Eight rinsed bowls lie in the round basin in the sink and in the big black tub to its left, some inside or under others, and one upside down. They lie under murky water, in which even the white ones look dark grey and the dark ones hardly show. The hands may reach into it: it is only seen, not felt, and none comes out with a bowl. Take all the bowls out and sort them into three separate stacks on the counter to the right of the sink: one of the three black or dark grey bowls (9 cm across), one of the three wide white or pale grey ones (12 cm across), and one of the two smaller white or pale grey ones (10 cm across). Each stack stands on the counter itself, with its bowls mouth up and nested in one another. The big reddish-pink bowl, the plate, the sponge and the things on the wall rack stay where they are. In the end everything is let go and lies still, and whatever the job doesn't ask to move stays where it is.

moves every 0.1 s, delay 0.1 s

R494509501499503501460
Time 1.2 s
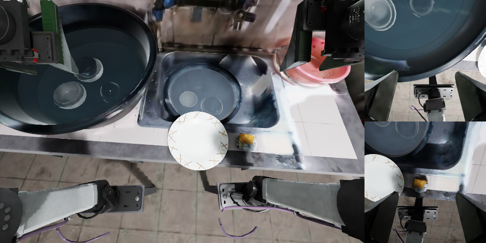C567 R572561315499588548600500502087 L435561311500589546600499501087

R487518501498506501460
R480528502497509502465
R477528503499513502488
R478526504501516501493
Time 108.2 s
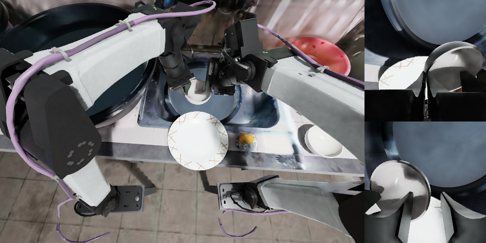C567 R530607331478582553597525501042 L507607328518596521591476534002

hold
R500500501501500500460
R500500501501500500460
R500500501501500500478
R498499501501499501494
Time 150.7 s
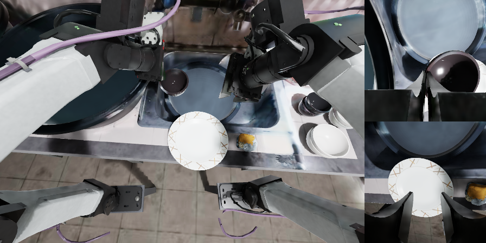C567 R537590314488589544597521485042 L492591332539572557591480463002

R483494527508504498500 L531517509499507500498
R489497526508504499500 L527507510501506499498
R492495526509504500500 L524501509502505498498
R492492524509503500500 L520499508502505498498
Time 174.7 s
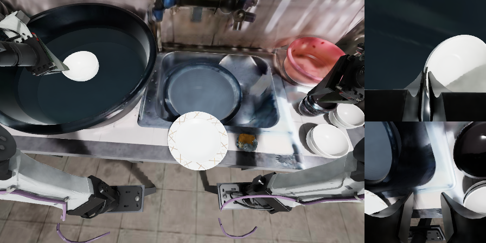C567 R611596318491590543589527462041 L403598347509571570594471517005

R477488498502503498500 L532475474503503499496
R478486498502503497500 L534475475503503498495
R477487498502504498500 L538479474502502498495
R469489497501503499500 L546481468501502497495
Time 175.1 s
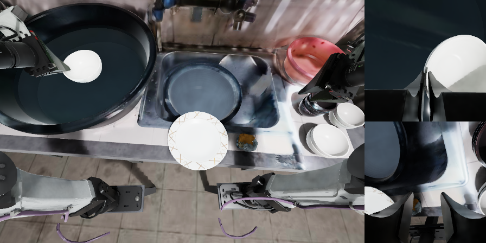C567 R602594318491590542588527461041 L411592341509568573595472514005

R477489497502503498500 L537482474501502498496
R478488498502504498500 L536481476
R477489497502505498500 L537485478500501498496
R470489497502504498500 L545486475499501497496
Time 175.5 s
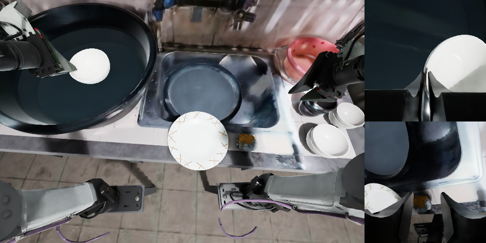C567 R593593318490590542588527461041 L421586337511566574595471511005

R478490497502504498500 L535488477
R480489498503504498500 L535488479500500498496
R478490498502505499500 L537490481
R471491498502504499500 L546490481498501498496
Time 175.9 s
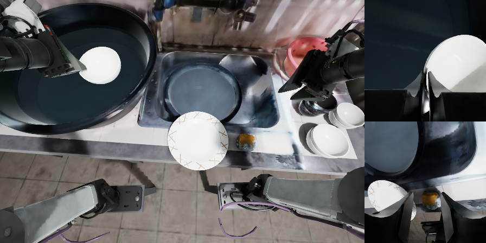C567 R585592318490590542588527460041 L432582334514565574595470508005

R478490498502504499500 L534491482
R480490497503505499500 L531491484
R478491497502506499500 L532491486499498498496
R472491497502505498500 L541489487
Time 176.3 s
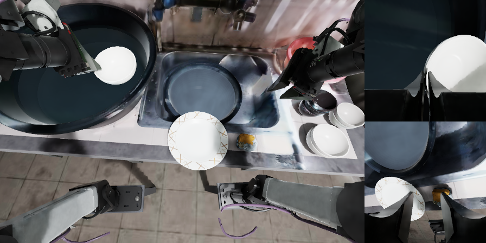C567 R576591318490591541587528460041 L445580332517566573595469506005

R479490498503504498500 L531489487
R481490498503505499500 L529488489502498499496
R479491498502506499500 L529487491502497499496
R473491497502505499500 L537486492502498499496
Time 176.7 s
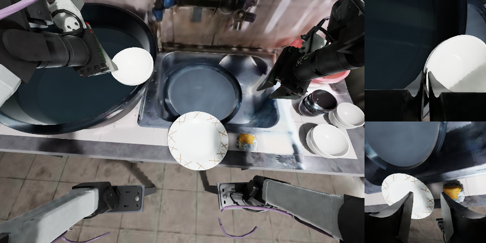C567 R567589318490591541587528459041 L457579331520567571595468504005

R480492497502505499500 L529486492503499499496
R482491497502506499500 L526487495503497499496
R480492497502506499500 L527489498503497499496
R472491496502505499500 L536491499503498499496
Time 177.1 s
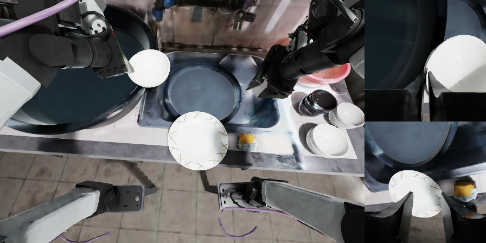C567 R558588318489591540587528459041 L469579330522568570595467502005

R481490497503505499500 L528492500503498499496
R483489497503506499500 L524499504502497499496
R481488498503507499500 L525503507502496499496
R474487498503506499500 L532507509503497499496
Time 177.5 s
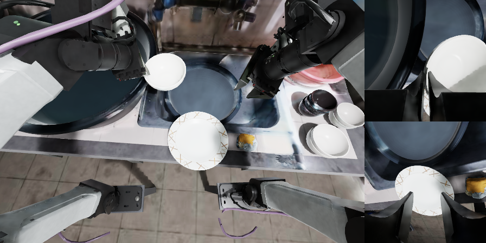C567 R549588317489591539586528458041 L480581328523570567595468501005

R481486499504505500500 L526501507504498499496
R484486501504506500500 L521505509504497499496
R482488502503506500500 L519512510504497499496
R475489503503505500500 L525522510502498499496
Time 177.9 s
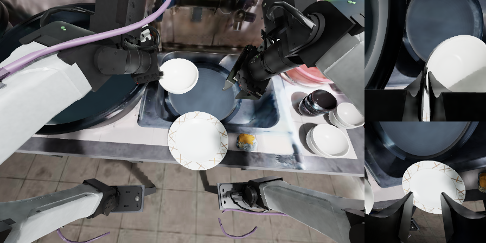C567 R540588316489591540586529457041 L489586329523572566595469501005

R482491503503505499500 L519519506
R489499507502506499500 L515522506501498500495
R494503510502506499500 L513520506502498500495
R493505512503505499500 L515522506502498500495
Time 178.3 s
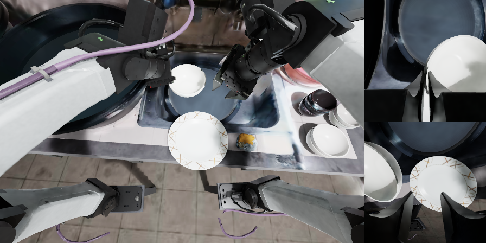C567 R533587316489591540585529456041 L496593331523573564595469501005

R493505512504504499500 L514522504501499500496
R495504511504504499500 L510518504
R498505510503503499500 L508512504502498500496
R500506509502503499500 L506510503
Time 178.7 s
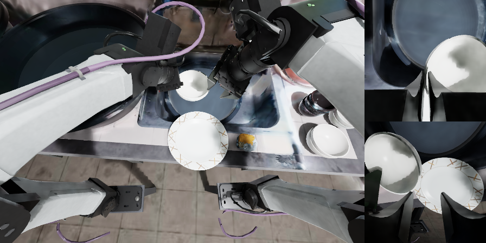C567 R530589318489591540584530455041 L501600332523575563595470501005

R502507508502503499500 L505508502
R502506507502502499500 L504508502502499500496
R502506507503502498500 L503508501
R502505508503502498500 L503509501501499500496
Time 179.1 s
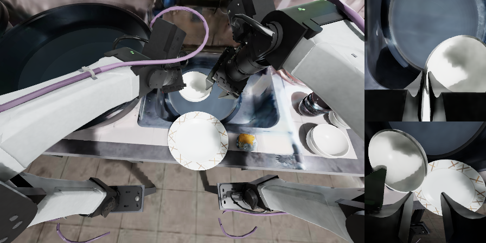C567 R529591319490591540584530455041 L503603333523574563595470501005

R502505507503502498500 L503509500
R502504507502502499500 L502507499
R502502505502502499500 L500504499
R503501505502502499500 L499502499
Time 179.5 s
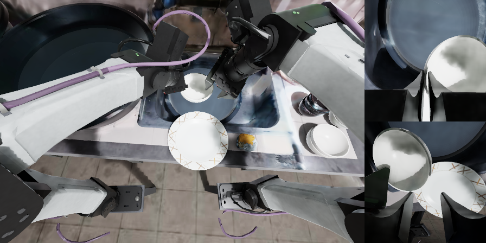C567 R529592320490591540584530455041 L504605333523575562595470501005

R503501504502502499500 L498502499
R503501504502502499500 L498502499
R503501504502502499500 L498502499
R503501504502502499500 L498502498
R503501504502502499500 L498502498
R503500503 L498502498
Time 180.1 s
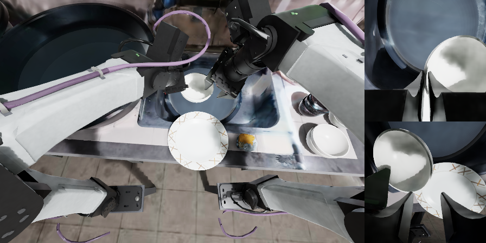C567 R529593320490591541584530455041 L504605333523575562595469501005

R503499503 L498502498
R503500503 L498502498
R503500503 L498501499
R503500503 L499498500
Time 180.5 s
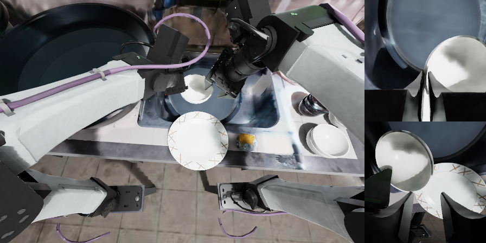C567 R529593320490591541584530455041 L504606333522575562595470502005

R503500502 L500495501
R503500502 L500495501
R503499502 L500496500
R502499502 L500496500
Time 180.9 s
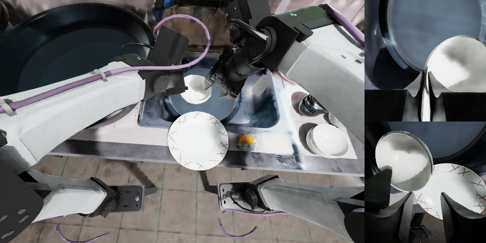C567 R529593321490591541584530454041 L504607333522575563595470502005

R502499502 L500496500
R502499502 L500496500
R502499502 L500496499
R502499502 L500496499
R502499501 L500496500
R502499501 L499496500
R502499501 L499496500
R502499501 L499496500
R502507503500500499500 L500498500
R501514505499500500500 L500500500500500500496
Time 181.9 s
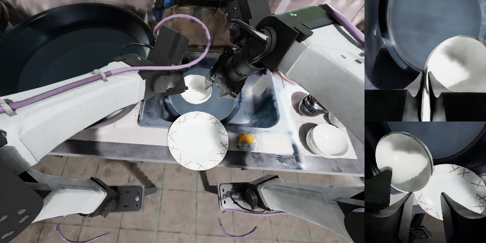C567 R529593321491590542584530454041 L504606333522575563595470502005

R500525509498500500500
R499531513498500501500
R499530515
R499525516
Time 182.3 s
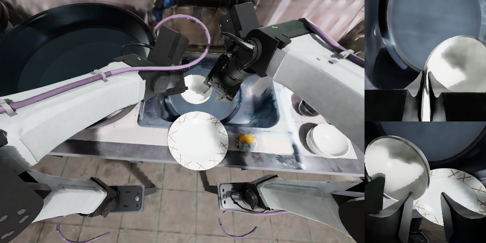C567 R529601322492592538584527453041 L504607333522575563595470502005

R498515514502499503500
R498510512502499503500
R498505508
R499502505
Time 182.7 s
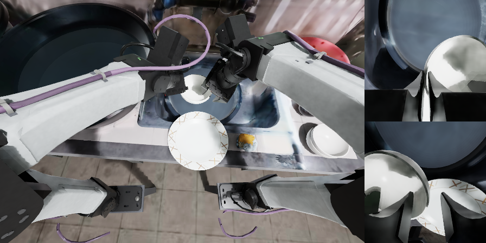C567 R529607326492591540583528452041 L504607333522575563595470502005

R500501502500499502460
R500501501499499501460
R500501500499498501478
R497500501499498503495
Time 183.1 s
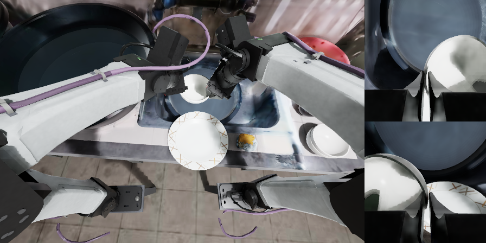C567 R529607326493591540584527452006 L503607333521574563596471502005

R498500501499498503495
R498500501499498502495
R498500501499498502495 L501499499500501500528
R498500501499498502495 L501499499500501500528
R498499501499498502495 L501499499500501500521
R498498501500498503495
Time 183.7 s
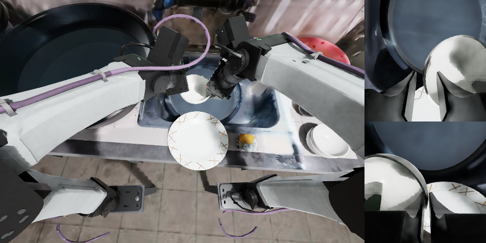C567 R529608326493592539584527452007 L504607333521574563596471502031

R498497501500499503495
R498497501
R498497501
R501502499 L498492493
R504506496501500502495 L496485487
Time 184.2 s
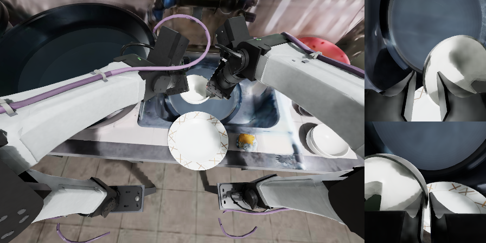C567 R529608326493592539584527452007 L504607333521574563596471502031

R516508491 L490474479
R526504487502501501495 L483465473498500501500
R531495489505501502495 L479464472497500502500
R533486490507501503495 L474466475495500504500
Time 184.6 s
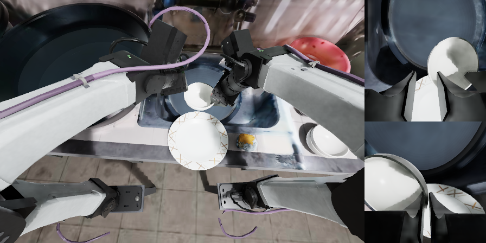C567 R536614322495593535582524449007 L502599329523573564595470501031

R533484489506500503495 L469468478494500505500
R535485486505500502495 L464469479493500506500
R523488489503498502495 L469479483494500506500
R523490485502497501495 L467480482493501507540
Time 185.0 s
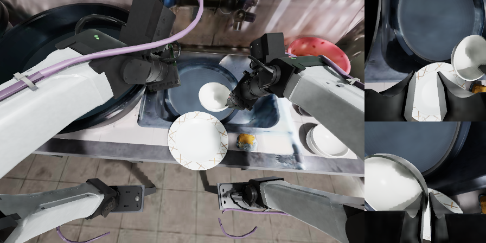C567 R550611319496591541579528445007 L495587325520575563596471503031

R526492481501497501495 L465480481492502507540
R534492476500499501495 L459474481492502507540
R523492480 L468479483495502506517
R521492480500497502495 L467481480494503506510
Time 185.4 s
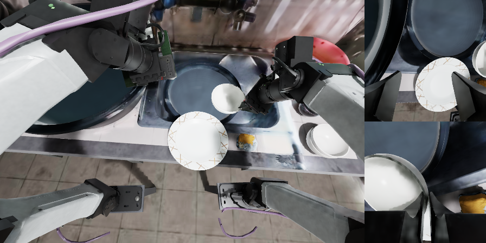C567 R559610316498591542577528443007 L487581323517578560597475505081

R523493478499497502495 L463484479493504507500
R533492475 L456481480493504507500
R521492480500497502495 L465485482494503506500
R519492480500496502495 L466487479494504505500
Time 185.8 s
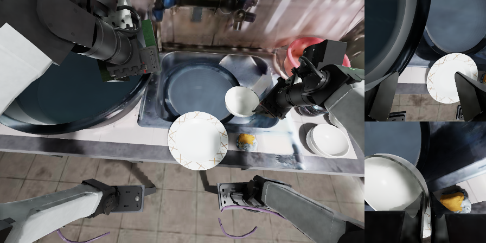C567 R570609311499591541575528440007 L477575321513580558598479506086

R520491480501496502495 L463489479493505506500
R530490477501498502495 L456486479493504506500
R519490482502497502495 L465488482495504505500
R518489484502496502495 L468490481494505505500
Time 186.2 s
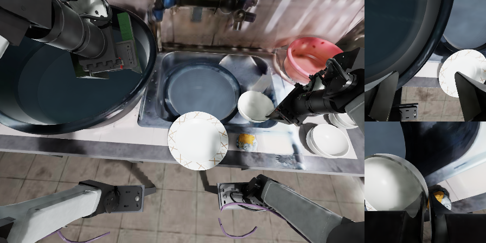C567 R581609306500592540573527438007 L465570320510583555598484507086

R521486485503496502495 L465492479493506505500
R530485483503498502495 L458489480493505505500
R521486489503497501495 L468493483494504504500
R519488489502495502495 L471495483492506505500
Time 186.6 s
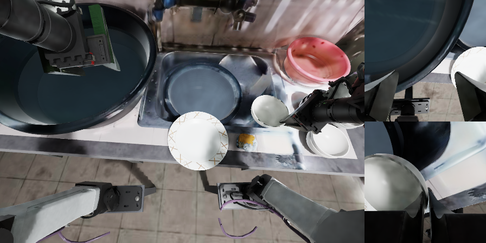C567 R591607301502591541571528436007 L453566317506584555599488507086

R521489487501495503495 L470497483491506506500
R531488484502498503495 L461493484491505507500
R520489490502497502495 L470498485492504505500
R518489490502496502495 L479500485492506504500
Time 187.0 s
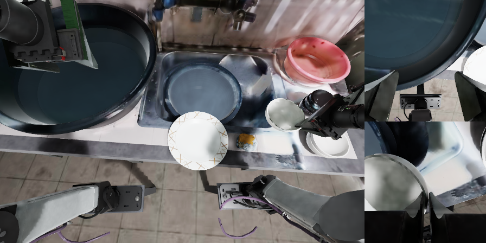C567 R602606296503591541570528434007 L442562316502585553600494506086

R520488489502496503495 L484502485491506503500
R531487485503499503495 L482499487492505503500
R521489489503498503495 L485500489493503502500
R518489490503497503495 L493504489493503501500
